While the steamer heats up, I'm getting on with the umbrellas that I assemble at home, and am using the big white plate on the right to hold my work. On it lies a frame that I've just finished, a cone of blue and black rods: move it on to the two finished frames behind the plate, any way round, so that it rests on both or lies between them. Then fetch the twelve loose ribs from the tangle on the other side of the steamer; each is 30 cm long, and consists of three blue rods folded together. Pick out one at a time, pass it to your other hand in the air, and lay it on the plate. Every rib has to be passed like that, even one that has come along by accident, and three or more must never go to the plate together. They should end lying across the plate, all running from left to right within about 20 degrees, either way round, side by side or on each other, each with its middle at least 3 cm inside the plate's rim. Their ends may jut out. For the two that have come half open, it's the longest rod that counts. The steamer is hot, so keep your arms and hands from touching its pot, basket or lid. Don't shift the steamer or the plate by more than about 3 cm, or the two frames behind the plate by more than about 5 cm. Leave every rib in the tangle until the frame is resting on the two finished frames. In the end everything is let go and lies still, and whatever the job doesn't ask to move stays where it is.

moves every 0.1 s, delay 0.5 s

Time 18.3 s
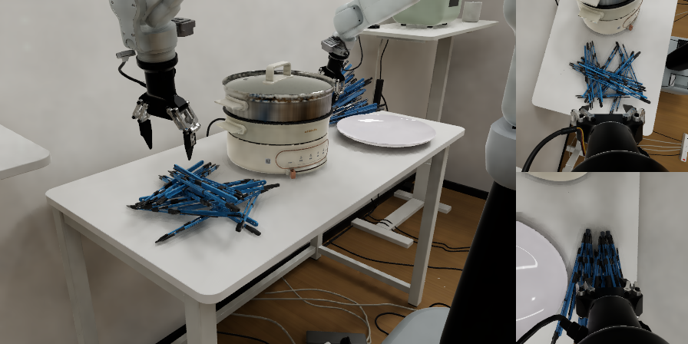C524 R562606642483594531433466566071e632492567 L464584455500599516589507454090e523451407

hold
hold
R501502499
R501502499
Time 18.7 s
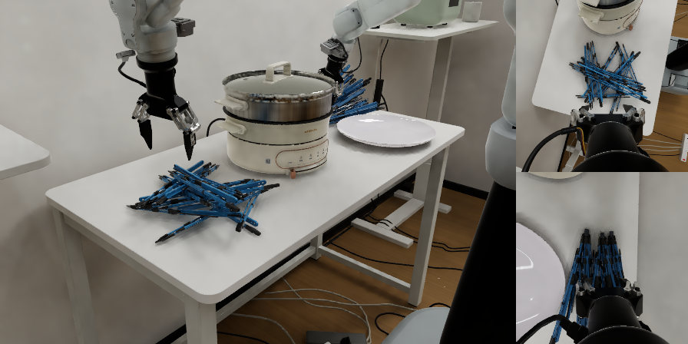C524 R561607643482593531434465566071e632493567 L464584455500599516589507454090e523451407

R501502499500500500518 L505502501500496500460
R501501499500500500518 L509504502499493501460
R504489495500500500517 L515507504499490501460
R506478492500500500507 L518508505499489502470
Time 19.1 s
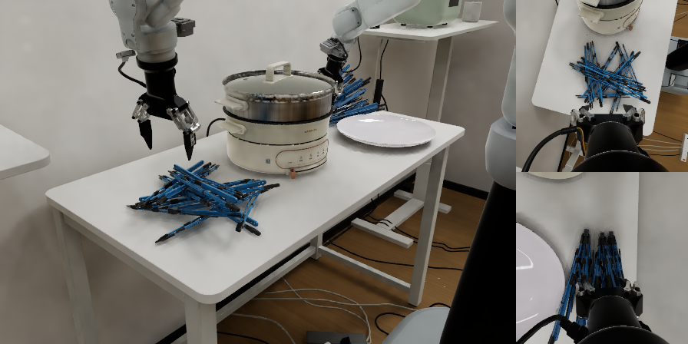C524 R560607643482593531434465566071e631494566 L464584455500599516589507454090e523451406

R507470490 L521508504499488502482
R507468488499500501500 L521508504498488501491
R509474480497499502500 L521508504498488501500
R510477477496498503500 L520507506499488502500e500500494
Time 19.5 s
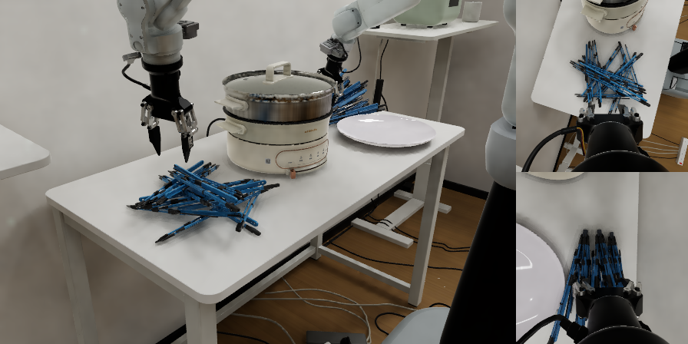C524 R560607642482593531433465566084e632492567 L466585455498599515592508461055e523450406

R511485473494498503500 L521507506499488502500e500501494
R511489473494498503500 L521507505499488501500
R511493470494498503500e531491508 L521507504498488501500
R510494469494498503500e532494508 L520508503498488501500
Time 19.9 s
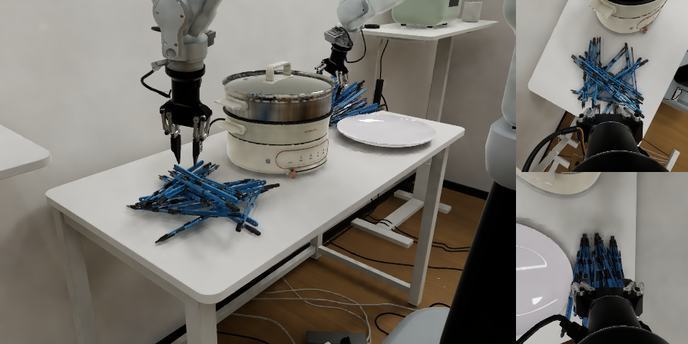C524 R563596635481594529433466566088e640479571 L473589457492599512597510480031e524448405

R510495469493498504500 L520508503499488501500
R512496470493498504500 L519507502499488501500e501495516
R512497470494498504500 L518506501498488501500e503491523
R512498469494498503500 L514504501496490503500
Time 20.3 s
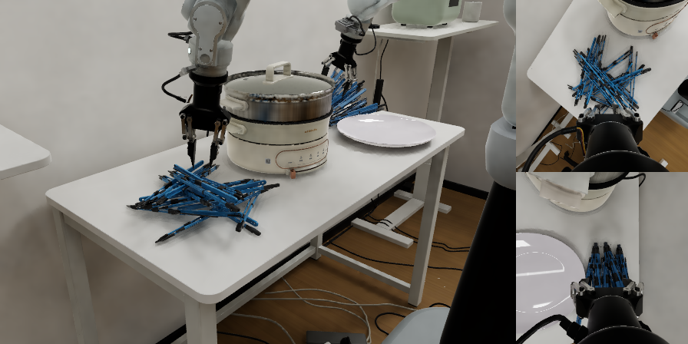C524 R567592624477595521432469566088e650471574 L480592458487599508599514498031e524449404

R512499468494498503500 L512503502497489503500
R513500470495499503500 L514504502498489502500
R515500470495499503500 L512503502498489502500e504493527
R516500470495498503500e530506502 L511502502497489501500e506490532
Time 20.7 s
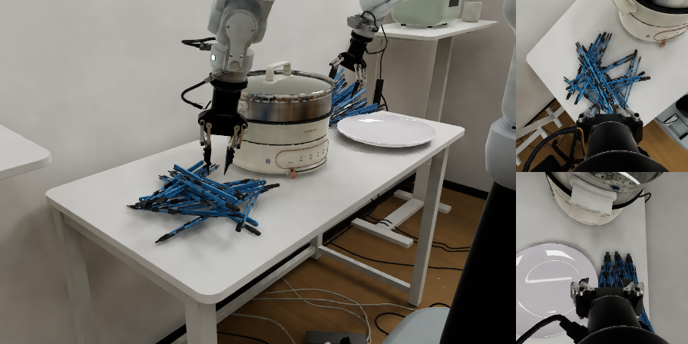C524 R571591613473596512431472567088e660469576 L486595459485599505598515515031e524449405

R516498471494498503500e532507501 L507500500497490503500
R515496472494499503500 L505501500498490503500
R510496483497499502500 L507502501498494501500
R508492488497499502500 L504500503498496501500e505495520
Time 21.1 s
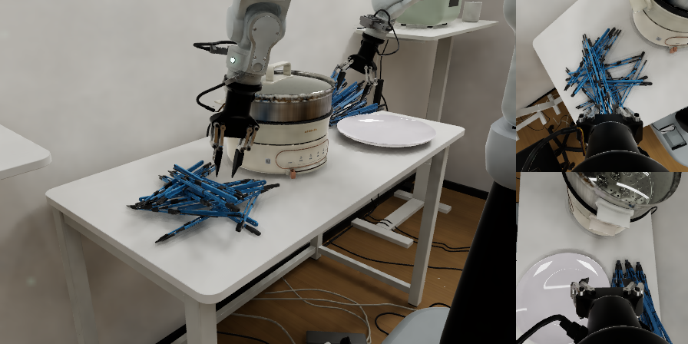C524 R577592599469595504430475567088e670468577 L491597459481598499592518535031e524448411

R509490489497499502500 L503500502499495501500e506494521
R510490490497499502500 L501499501498496502500
R508491491 L500499500498496502500
R507493494499500501500 L502499502499497501500
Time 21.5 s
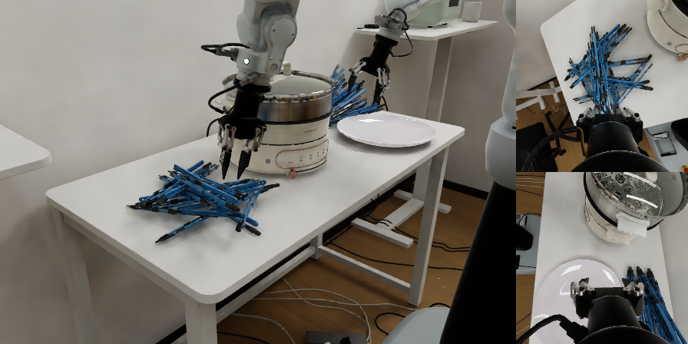C524 R582591590467594497429477567088e679470577 L493597459479598493586522546031e525447417

R506494494498500501500 L502499502
R505495495 L501499502499499501500
R504495495499499501500 L502499502499498501500e504496513
R504495495 L502500502499498501500e504496513
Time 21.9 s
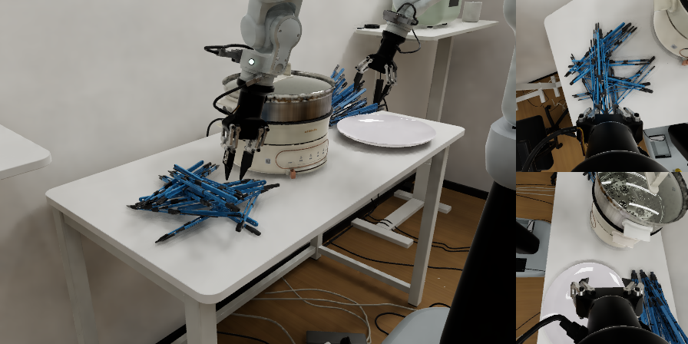C524 R586588585465593492429478567088e685469576 L494597459478597490581524553031e526446422

R504495496499500501500e512504498 L501500499
R503497497e509504499
hold
hold
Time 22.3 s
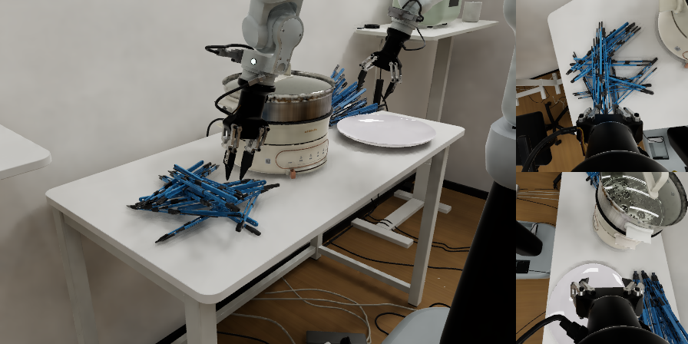C524 R587586583464593490429479567088e689469575 L494597459478597489580524556031e526446423

hold
hold
hold
hold
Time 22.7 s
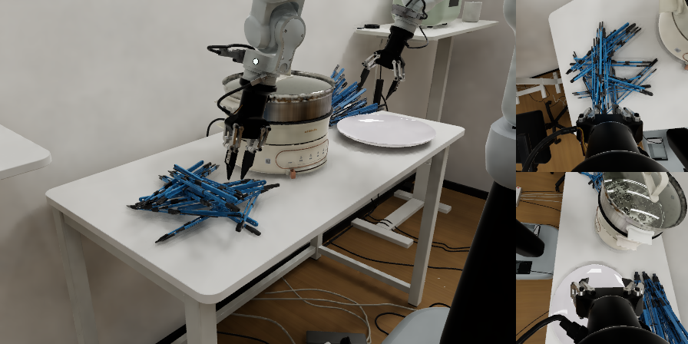C524 R589585582463592489428479567088e691469575 L495597459478597489579525557031e527445426

hold
L499502500500499499500
L499505500
L498507499
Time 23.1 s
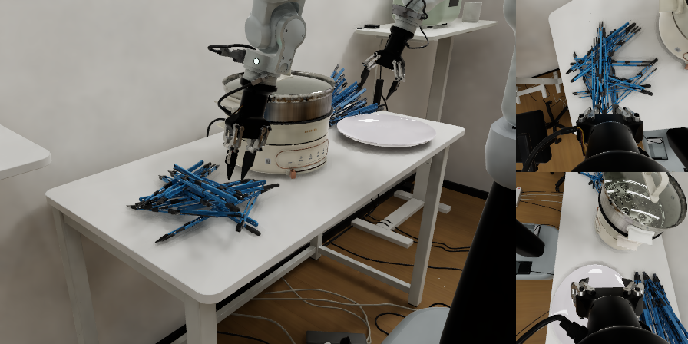C524 R589585582463592489428479567088e692469575 L495597459478597488579525556031e527445426

L499508499501500499500
L498508500
L497508499501499499500
L497508498
L497507498502499499500
L497508497
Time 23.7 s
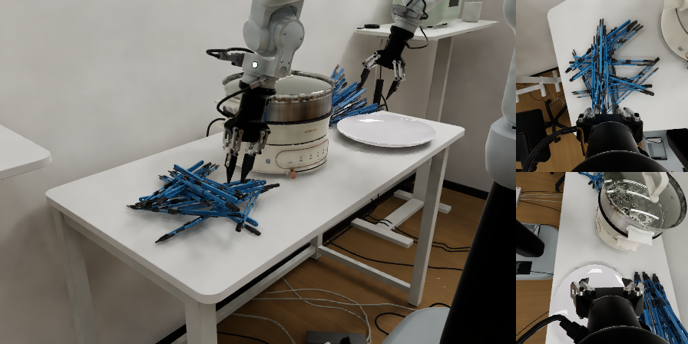C524 R589585582463592489428479567088e692469575 L495599459479597488579524557031e526447427

L497508496
L498506497
L498503498
L498501498
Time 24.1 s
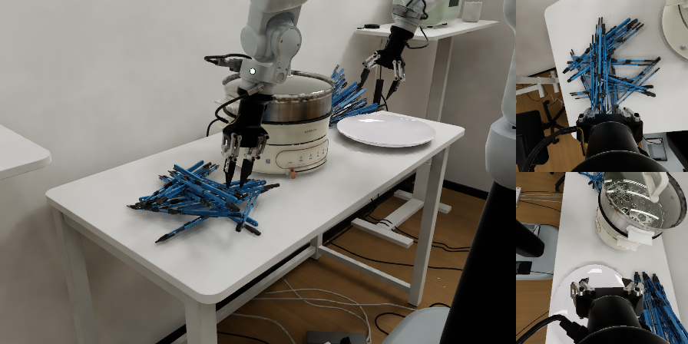C524 R589585582463592489429479567088e692469575 L494602459480597489579523557031e525449427

L499501498
L499501498
L499501498
hold
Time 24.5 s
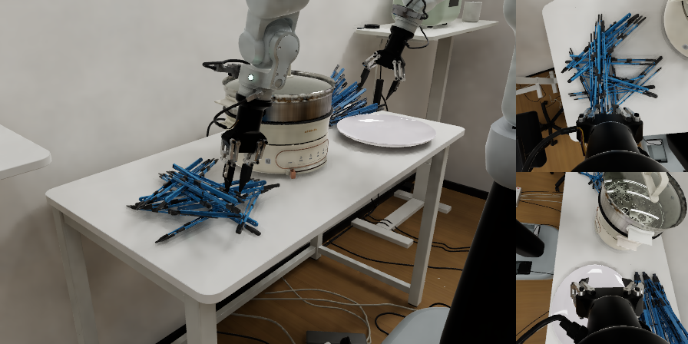C524 R589585582463592489429479567088e692469575 L494604459480597490579522557031e525451427

hold
hold
hold
hold
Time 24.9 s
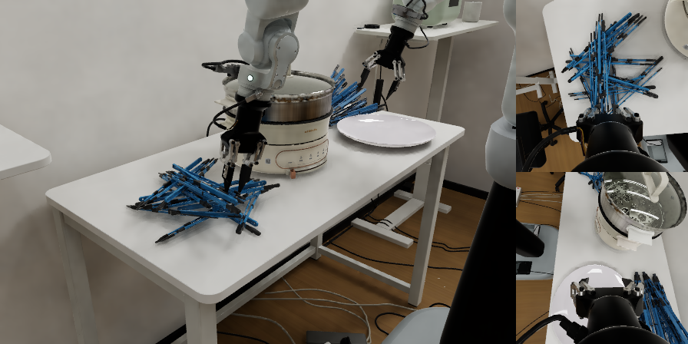C524 R589585582463592489429479567088e692469575 L493604458480597490579522558031e524451427

L500500500500500499469
L500500500500500499469
L500500500500500500479
L501500500500500500488
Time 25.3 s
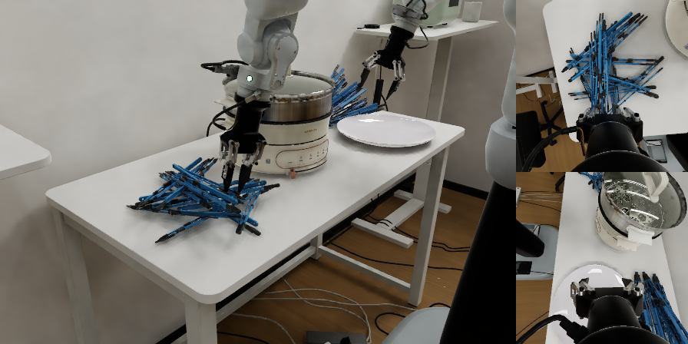C524 R589585582463592489429479567088e692469575 L493605458480597490578522558031e524451426

L501500500500500500488
L500500500500500500488
L500489500
L500479500
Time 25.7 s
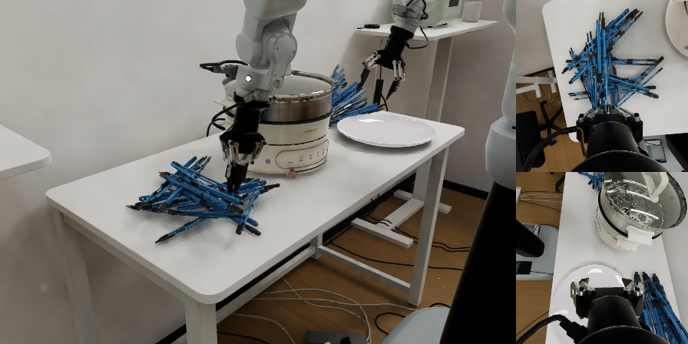C524 R589585582463592489429479567088e692469575 L493605458481598490578521558012e524451426

L499468501
L499464500
L499476500
L499491500
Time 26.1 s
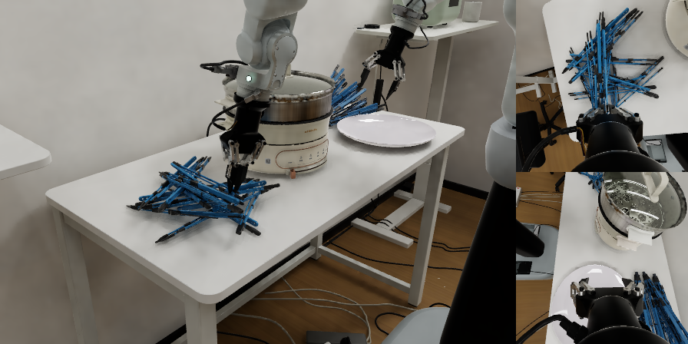C524 R589585582463592489429479567088e692469575 L494604458481598490579521558012e525449425

L501500498
hold
hold
hold
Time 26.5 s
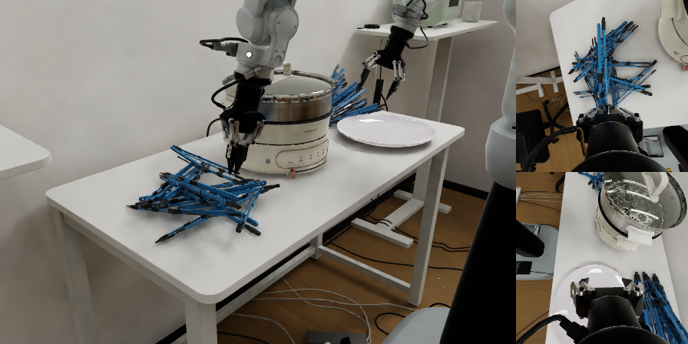C524 R589585582463592489429479567088e692469575 L493592459480598490579522558012e527443422

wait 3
R498493495499500500462 L499485502500503500490
R495486489499499501462 L499470504500507500490
R494485489499499501471 L498469506501507500490
R493479484499500501489 L502461509502511500490
R491472478498500501500 L506450512501515500490e530461494
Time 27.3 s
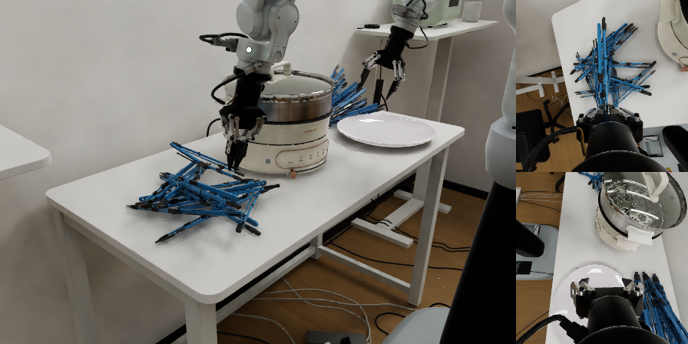C524 R589585582463592489429479567088e692469575 L493592458481598490579522558012e528441421

R488466473498498502500 L511443520502518500490e537456499
R488466474498498502500 L513444521500521501490
R488466474498499502500e508498498 L517450521500521501490
R488465474498499502500e507499498 L520454525501520501490e536470501
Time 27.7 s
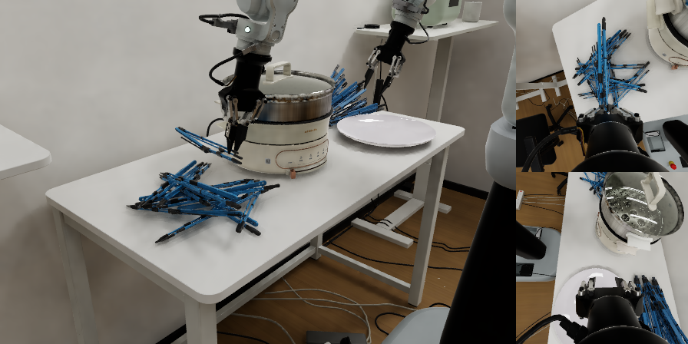C524 R588580578463592488429480567051e693468574 L494580459481598492585521548012e534432417

R489466473498499503500 L524460526501520500490e538471509
R489467473498499502500 L523464524501521501490
R489466473498499502500 L525470523501521501490
R488466474498498502500 L528473525501521500490e530482506
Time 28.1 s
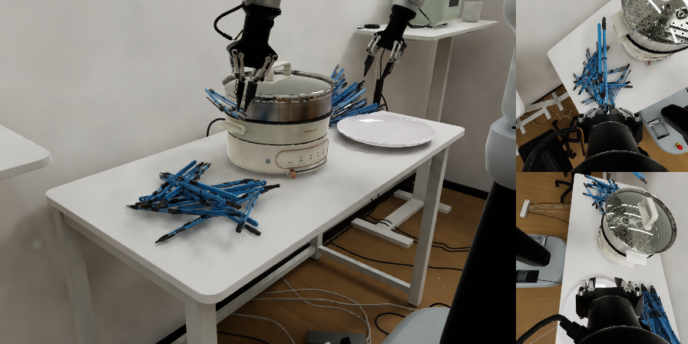C524 R583567567462591485428481567051e695465573 L499559467481598500595519525012e546419414

R489468474498498502500 L529478523501520500490e530484510
R490469476 L526481519500518502490
R493478482 L520489513500513501490
R492478482499498501500 L522491515500514500490
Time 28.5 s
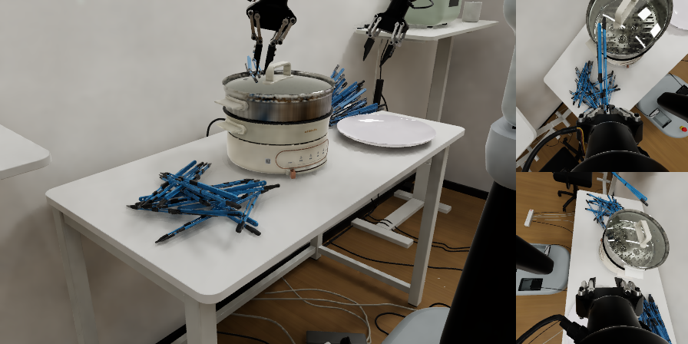C524 R580554557460590482428481567051e696464573 L510546476483598507598517497012e557411413

R492476479498499501500e493481496 L527491517500516500490
R493479483e494479495 L522492515500513501490
R494479484500498501500 L523493514500514501490
R492476481 L528492516500517500490e499500496
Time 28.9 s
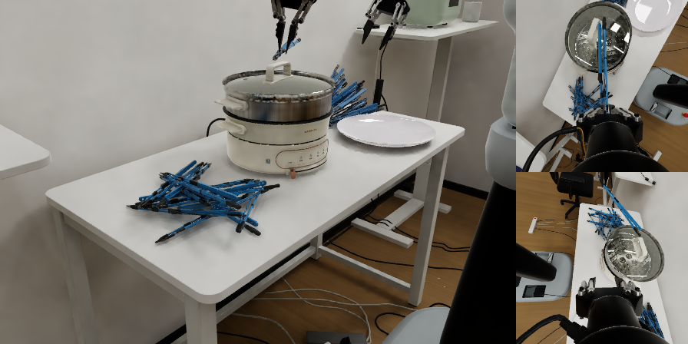C524 R576544549458589480428481567051e695460572 L519539484485598512596517476012e564406414

R493480483 L524493514500513500490e497501495
R493481483499499501500e493479493 L523491515501511500490
R492480481e492475491 L525489516501513500490
R492480484500499501500 L525488517501514500490
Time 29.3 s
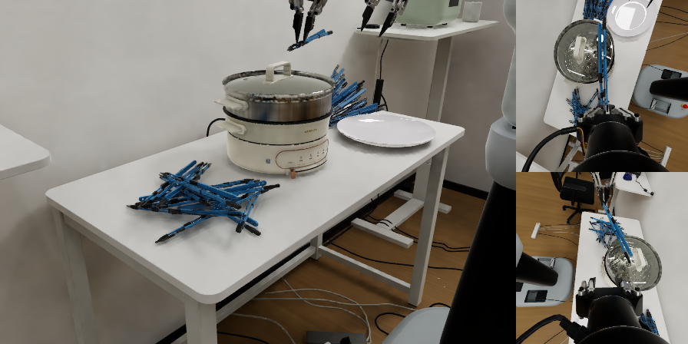C524 R574534541457587477427482566051e693454571 L529536490489598516589517457012e567405413

R490488484 L517486513500509501490e498501497
R489495484e485479492 L510484510500504501490e498501496
R490498484e483475490 L508484510
R493499489 L505487507500501500490
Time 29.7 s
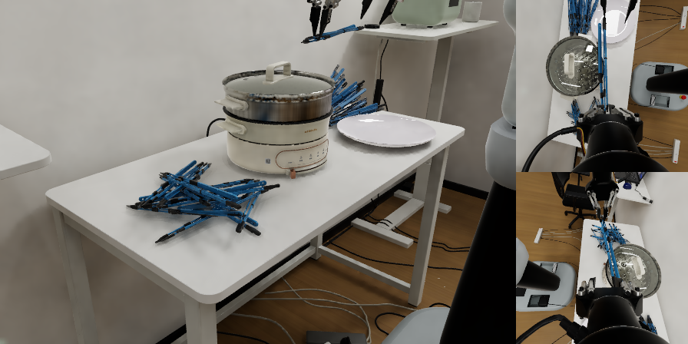C524 R571527535457587475427483567051e691450570 L538533495492598518581517444012e567405412

R493499491 L504490506
R494499493e490482490 L503492505
R495499494e491478487 L504493504500502501490
R496499497 L504493504
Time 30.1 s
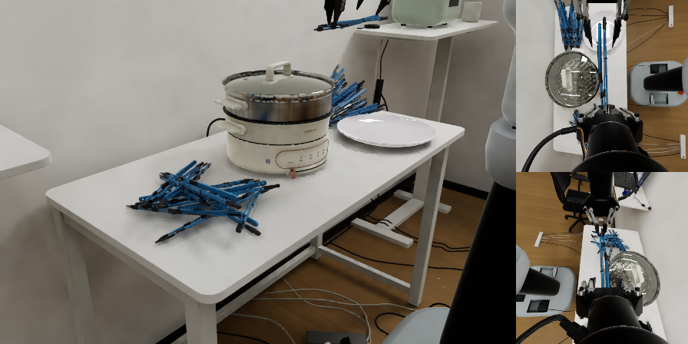C524 R567522528456586474427482566051e686442567 L544527500494598519575517436012e567405410

R495499496 L503494504
R494499495e491483488 L503494504
R496499497e493484489 L502496502
L501499501
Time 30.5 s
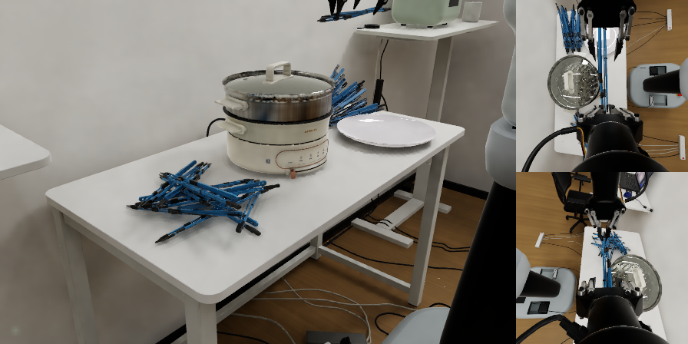C524 R565522525456586474427483566051e682436564 L546523502494598520575517436012e568404410

hold
hold
hold
hold
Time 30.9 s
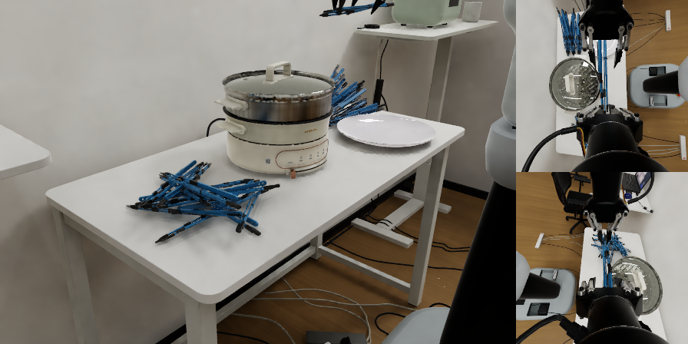C524 R563522523456586474427482566051e680431561 L547521503494598520574518435012e569404409

hold
hold
hold
hold
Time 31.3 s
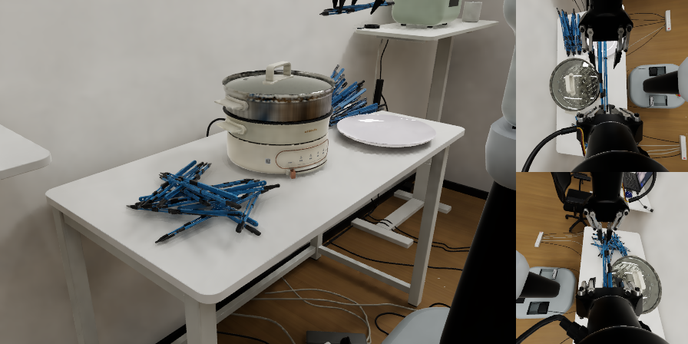C524 R563522523456586475427482566051e679430560 L547521503494598520574518435012e570404409

hold
R498500502500500500460
R496499503500500500460
R497500503500500500460
R499501501500499500476e498493495
R500501501500500500476e499493495
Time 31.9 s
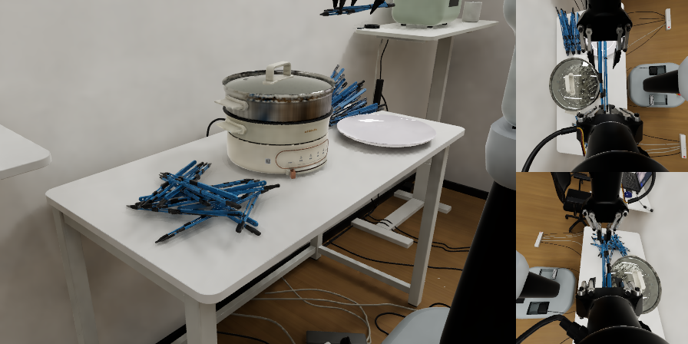C524 R563522523456586475427482566051e679430560 L547521503494598519573518435012e570404410

R500501501500500500476
hold
hold
hold
